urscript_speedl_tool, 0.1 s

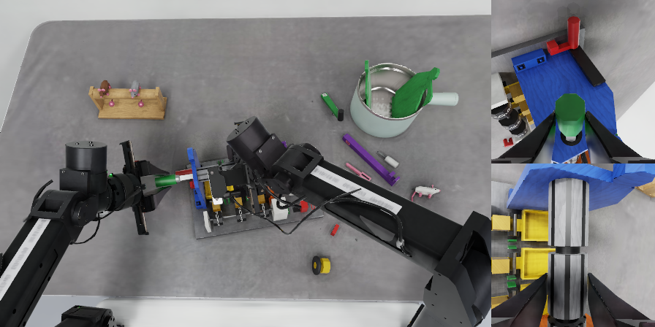R -42 727 319, -40 84 37, -16 -46 87, 30. L -182 722 292, 51 73 45, -16 -44 88, 20. Camera 866, -3 91 41, 100 3 0

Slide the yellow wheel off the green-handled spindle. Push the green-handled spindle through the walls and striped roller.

speedl(in_tool([0.000, 0.000, 0.000, 0.00, 0.00, 0.00]), a=5) # right
rq_move(255) # right
speedl(in_tool([-0.023, 0.000, 0.017, -0.02, 0.01, 0.01]), a=5) # left
rq_move(255) # left
